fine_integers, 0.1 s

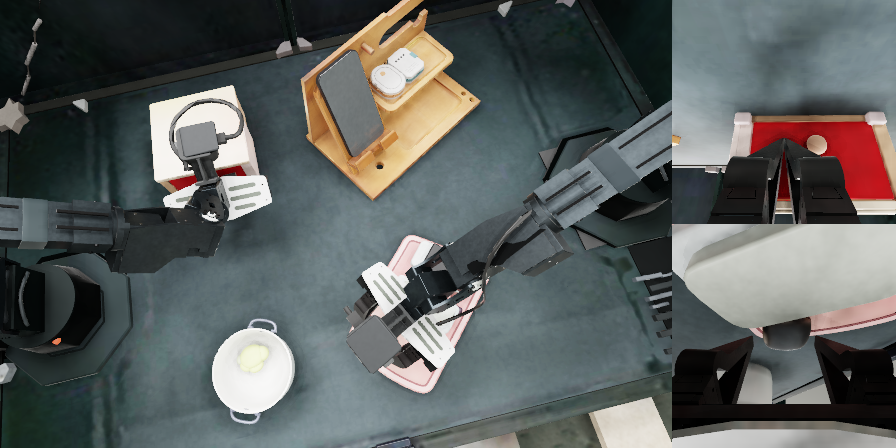R -156 -13 37, -23 52 -83, -90 -43 -2, 54. L 141 164 42, 68 -1 -74, 1 100 0, 0. Camera -181 22 665, 32 -3 -95, -22 -97 -5
-15623,-1253,3719,-23043,14491,6998,5439,14072,16375,4216,100,23993,-81,0

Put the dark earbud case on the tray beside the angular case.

-15709,-1131,3371,-23057,14443,7011,5518,14050,16372,4208,102,23997,-82,0
